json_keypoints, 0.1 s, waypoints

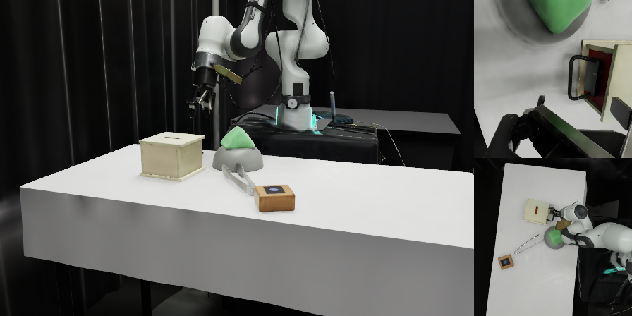R 440 -230 144, 29 -9 -95, 95 -7 30, 87. Camera 1807 382 390, -92 -32 -24, -33 94 0
{"arm": {"points": [404.6, -218.6, 258.1, 389.3, -225.7, 127.9, 490.5, -233.4, 160.0]}}

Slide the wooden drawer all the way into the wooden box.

{"arm": {"points": [404.1, -217.0, 261.6, 389.1, -224.2, 131.2, 490.8, -231.5, 164.0]}}
